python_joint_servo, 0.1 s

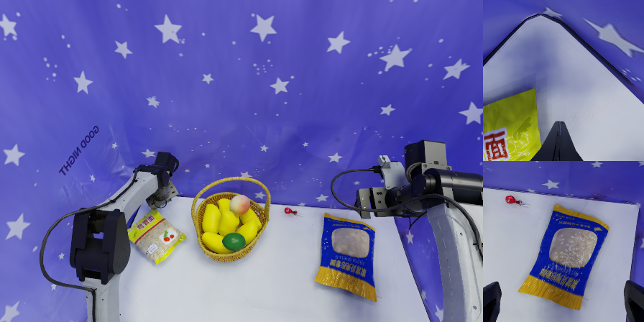R joints -13 78 99 -84 -5 -11, 279 -356 307, 46 -1 -89, -1 -100 1, 98. L joints -9 124 102 -52 -17 -43, 485 277 81, 32 24 -92, 59 -81 -1, 0. Camera -71 3 842, 70 -3 -71, -4 -100 0
right.servo_j([-0.221, 1.358, 1.724, -1.463, -0.088, -0.187])
right.gripper.move(0.098)
left.servo_j([-0.165, 2.163, 1.785, -0.906, -0.295, -0.756])
left.gripper.move(0.000)

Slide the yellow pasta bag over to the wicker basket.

left.servo_j([-0.188, 2.187, 1.783, -0.882, -0.342, -0.784])
